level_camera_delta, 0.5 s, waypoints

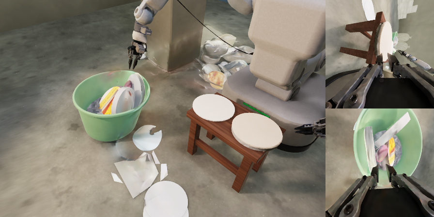R -180 651 1131, -28 91 -32, -82 -40 -41, 22. L 543 634 611, -86 42 29, -40 -91 13, 15. Camera 698, 0 65 76, 100 0 0

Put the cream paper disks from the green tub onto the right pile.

R529480542499497488501 L500500500500500500501
